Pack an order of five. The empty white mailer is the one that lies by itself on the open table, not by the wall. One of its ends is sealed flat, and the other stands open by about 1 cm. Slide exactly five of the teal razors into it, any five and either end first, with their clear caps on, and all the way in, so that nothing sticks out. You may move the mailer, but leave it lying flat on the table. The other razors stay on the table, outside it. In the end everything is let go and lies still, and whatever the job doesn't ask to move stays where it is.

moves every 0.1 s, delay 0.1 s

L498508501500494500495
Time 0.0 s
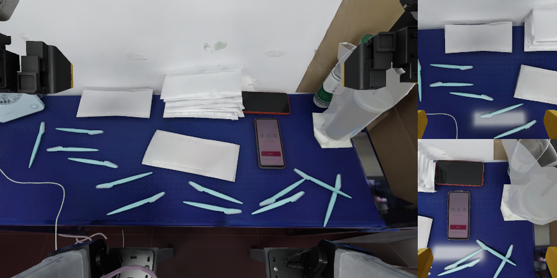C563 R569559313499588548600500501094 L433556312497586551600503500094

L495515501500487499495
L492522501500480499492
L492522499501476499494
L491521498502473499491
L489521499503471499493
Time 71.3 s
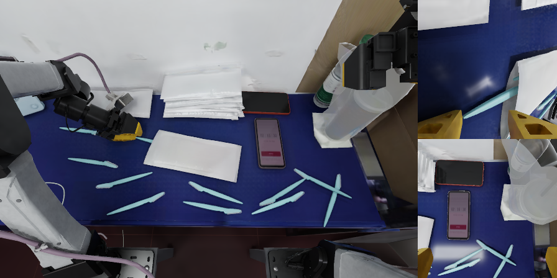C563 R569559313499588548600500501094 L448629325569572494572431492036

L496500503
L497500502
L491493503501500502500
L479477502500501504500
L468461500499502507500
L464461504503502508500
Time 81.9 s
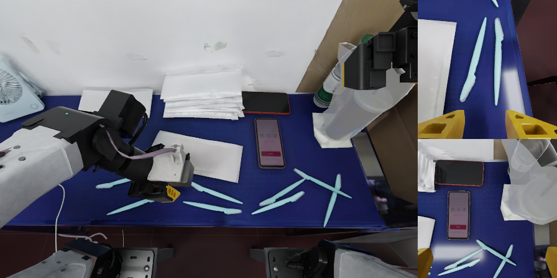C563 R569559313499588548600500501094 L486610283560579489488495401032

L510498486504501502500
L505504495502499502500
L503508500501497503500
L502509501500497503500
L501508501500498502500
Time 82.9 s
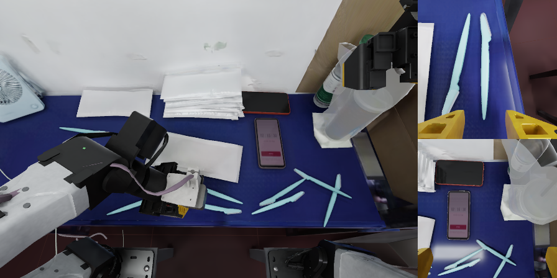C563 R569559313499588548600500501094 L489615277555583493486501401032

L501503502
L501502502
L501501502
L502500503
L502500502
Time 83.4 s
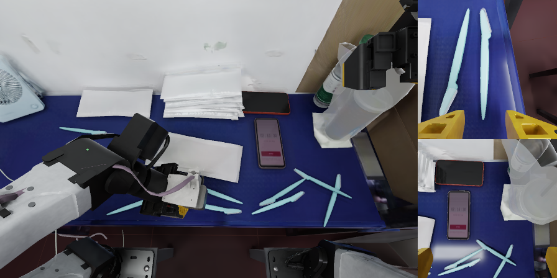C563 R569559313499588548600500501094 L489617277554584493486501401032

L502499502
L502499502
L502499502
L502499502
L502499502
L502499502
L502499502
L501498502
L501498502
L501497502
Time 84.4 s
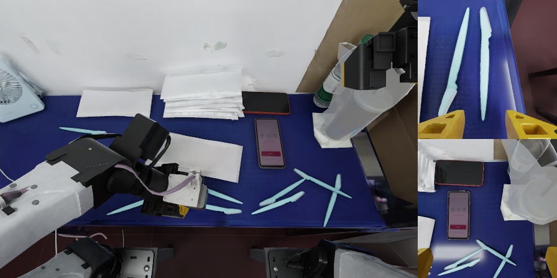C563 R569559313499588548600500501094 L489617277553584492486500401032

L502497502
L506505501
L510514499
L513522495
L512523493498499501500
L510520495
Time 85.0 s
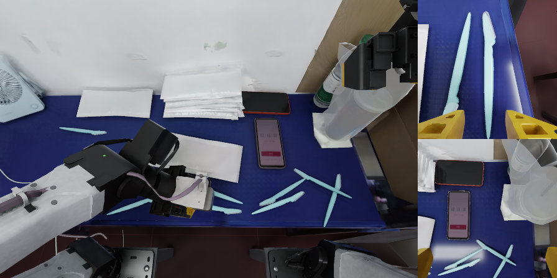C563 R569559313499588548600500501094 L494622278555583494484503401032

L506517497498497501500
L504515498498497501500
L502512498
L501510499
L501509499
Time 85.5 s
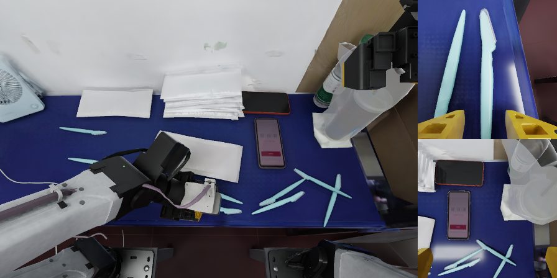C563 R569559313499588548600500501094 L497628277555583494486502401032

L501510499
L500507499
L498506499
L499504500
L499503500500500500485
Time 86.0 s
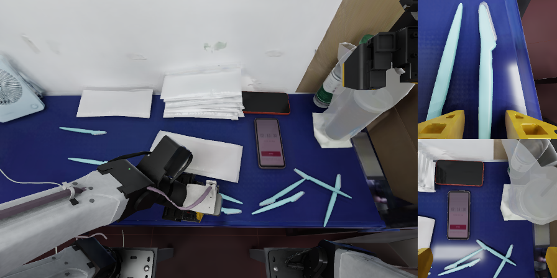C563 R569559313499588548600500501094 L497631277555583494487502401032

L499503500500500501485
L498503500500500501493
L498503500
L497502500500500501483
L497501499500500501483
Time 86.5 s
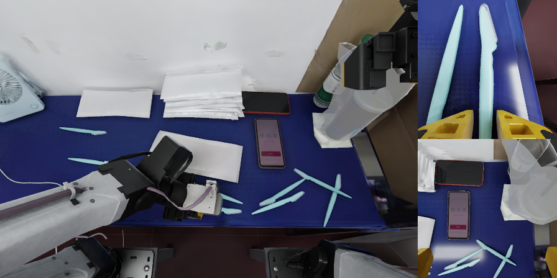C563 R569559313499588548600500501094 L498631277556583494486502401014

L497501500500500501492
L497502500500500501492
L497501500500500501492
L497502500
L497501500
L497502500
L497501500
L497501500
L497501500
L497501500
L497501500
L498501500
L498501500
L499489500500499501492
L500477500
L499459505502496501492
L502444514505495500492
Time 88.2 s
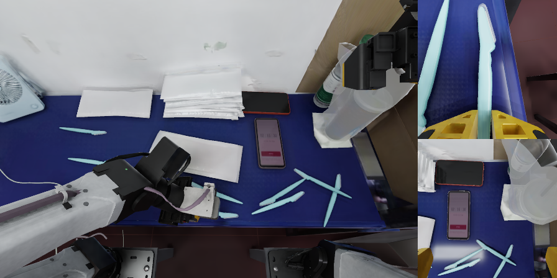C563 R569559313499588548600500501094 L495629273552585490487496401010

L495447524507495498492
L484459530507495497492
L476472529506496498492
L474478528507499497492
L474479530508502496492
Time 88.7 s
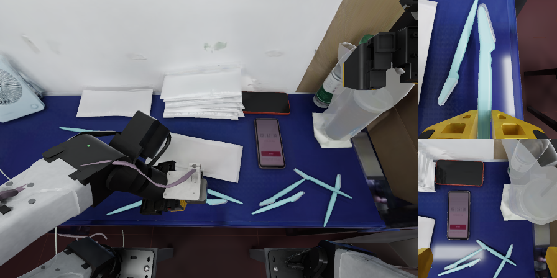C563 R569559313499588548600500501094 L486616279549587494497495400010

L472480530507503496492
L484484523507505496492
L483486523507505496492
L477486524506504497492
L470486529506502498492
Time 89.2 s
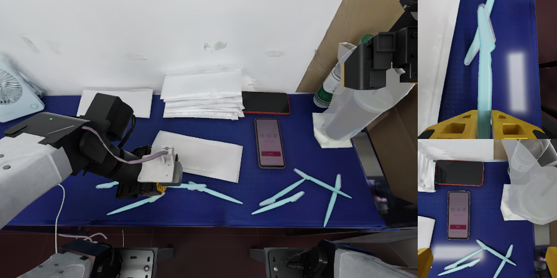C563 R569559313499588548600500501094 L474613286548587497500497400010

L481487523507503497492
L479488523507504498492
L474488524505503499492
L466488529505501499492
L476489523506502499492
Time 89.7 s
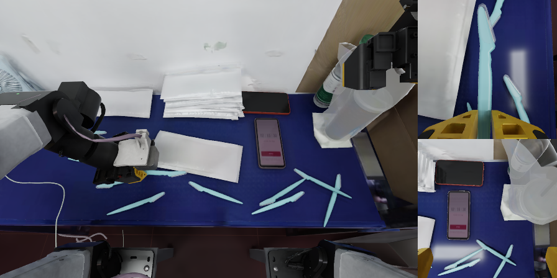C563 R569559313499588548600500501094 L462611293549587498502496400010

L475490523506503500492
L471490524505502501492
L463490529505500502492
L473492521505501502492
L472492521505502502492
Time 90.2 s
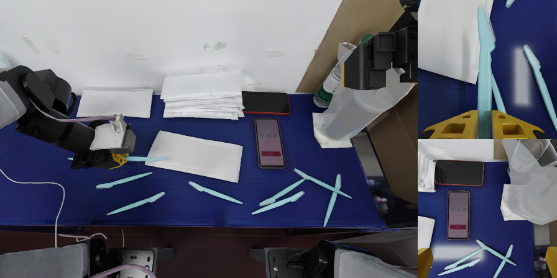C563 R569559313499588548600500501094 L450609301549587500504498400010

L468491522504501501492
L460491528504500502492
L472493521504501502492
L473495520504501502492
L473495520503500501492
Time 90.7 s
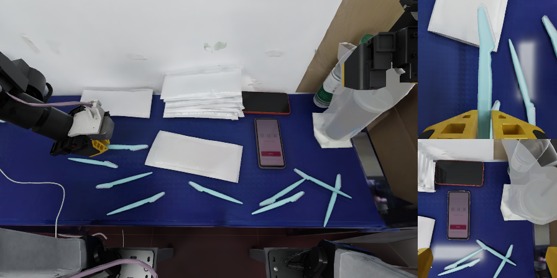C563 R569559313499588548600500501094 L439608307547588502505499400010

L470496522503499502492
L477497517
L489501514503500500492
L496505513503500498492
L498507512502500498492
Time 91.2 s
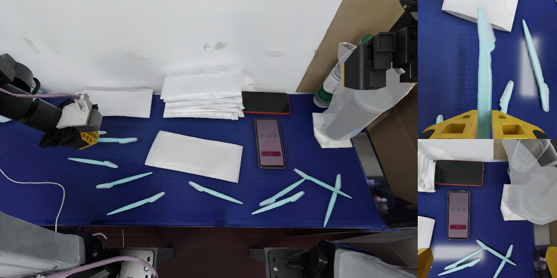C563 R569559313499588548600500501094 L431609312546589502506499400009

L500507512503500497492
L501505512503500497492
L503505511503499497492
L504506510503499497492
L504505508502499496492
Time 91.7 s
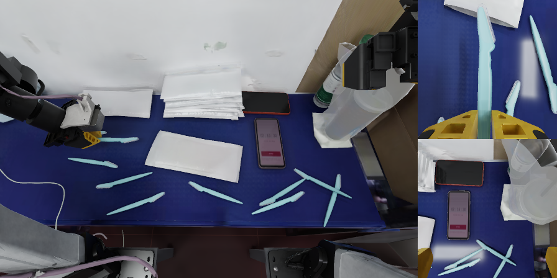C563 R569559313499588548600500501094 L431612314547588503507500400009

L505506505501499496492
L505506505501499496492
L505504505501499497492
L504503504501499497492
L504502504500499497492
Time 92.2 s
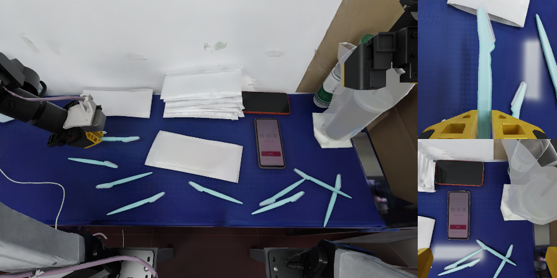C563 R569559313499588548600500501094 L431613315548588504507501400009

L504501504500499497492
L504501504501499497492
L503501505
L504501505
L504501504
L504501504
L503500504
L503500504
L503501505
L503500505
L505509504501501497492
L506518504502502496492
L508526503501502495492
L509526502501502495492
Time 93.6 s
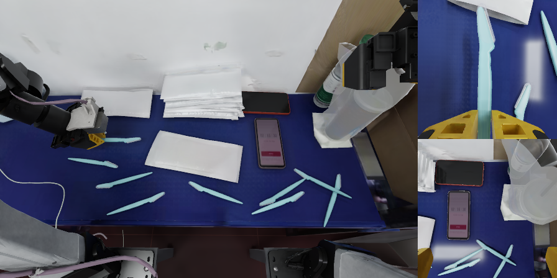C563 R569559313499588548600500501094 L431617315549587505507502400009

L508521503501502495492
L508516504501502495492
L508513504501502495492
L509511504502502496492
L509510503502502496492
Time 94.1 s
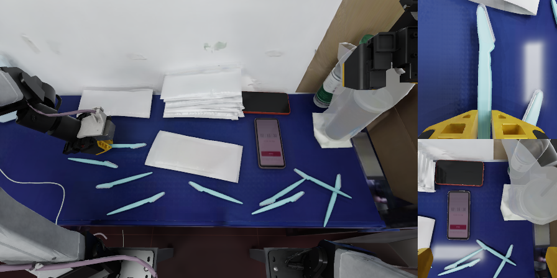C563 R569559313499588548600500501094 L432625315551586504506501400009

L509509503502503497492
L509507503501502497492
L508505503501502497492
L506503503501501497492
L502502502500500498492
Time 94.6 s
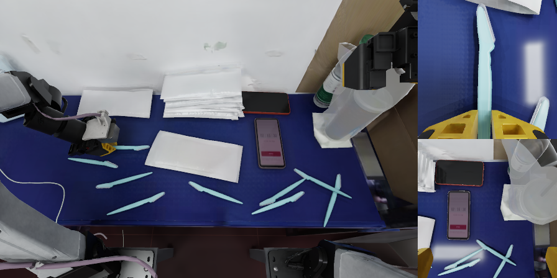C563 R569559313499588548600500501094 L434627315552586503504501400009

L500501501500499500492
L500501502
L500501502
L500500502
L500500503
L500500502
L500500502
L500500502
L500500502
L500500502
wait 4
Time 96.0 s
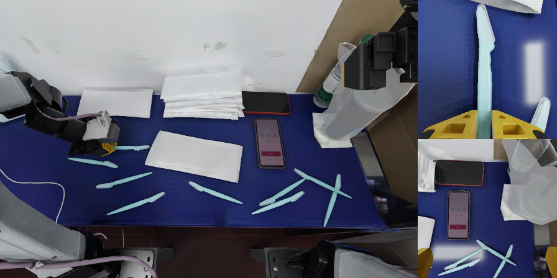C563 R569559313499588548600500501094 L434628316552586503504501400009

L505501502500501498492
L510502503501502496492
L513502504501503496492
L515503503500503496492
L514502502500503496492
L513502501500503496492
L512502500500503497492
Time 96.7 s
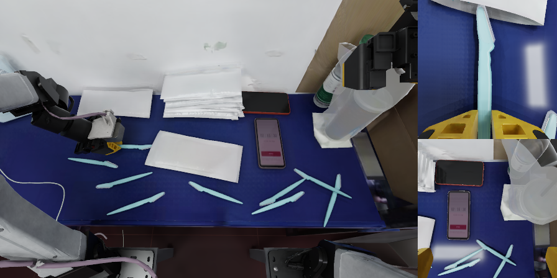C563 R569559313499588548600500501094 L437628317553584502501502400009

L511503500499503497492
L508503499499502497492
L505502500
L501501499500501500492
L499500498
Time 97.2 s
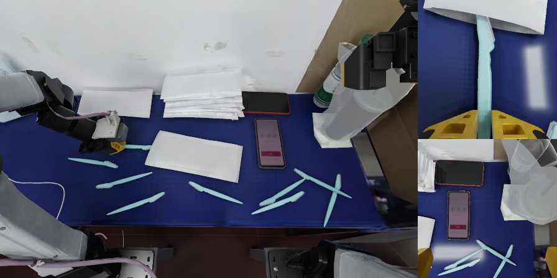C563 R569559313499588548600500501094 L439629317555584501499502400009

L499500498
L499501498
L499500498
L499500498
hold
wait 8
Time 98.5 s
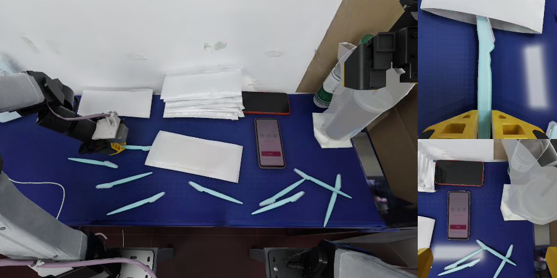C563 R569559313499588548600500501094 L439629316554584501498502400009

L510502501499501498492
L521504501499503496492
L528504502499505495492
L531504502499506495492
L532503503499506496492
L534504502498506497492
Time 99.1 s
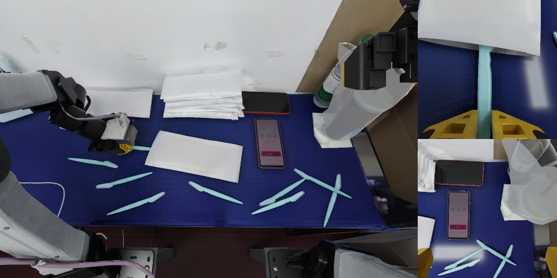C563 R569559313499588548600500501094 L447629316556583496490502401009

L532504501498505497492
L529504501497504497492
L519503501497501498492
L511503502498499498492
L506502503498498498528
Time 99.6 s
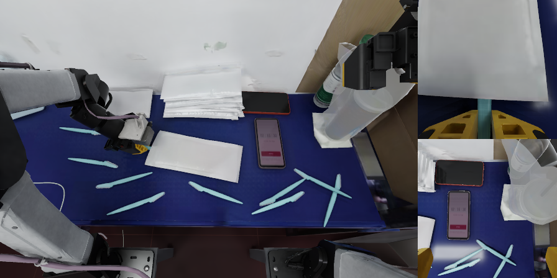C563 R569559313499588548600500501094 L456629316556583491481502402009

L505502502499498498528
L505502503499498498519
L505502502499498498500
L505502502498499498500
L505502502499499498500
L499490504496494499500
L494477504493489501500
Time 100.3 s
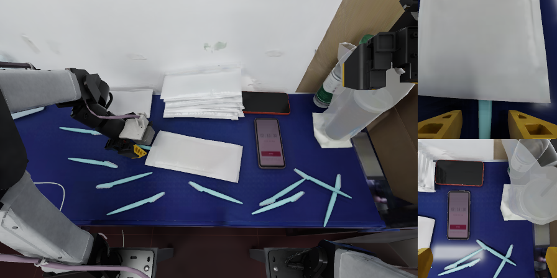C563 R569559313499588548600500501094 L456630316556583491481501402036

L491464507490484501500
L488455514491481502500
L489465516483465506500
L493477515474451509500
L497487510464440510500
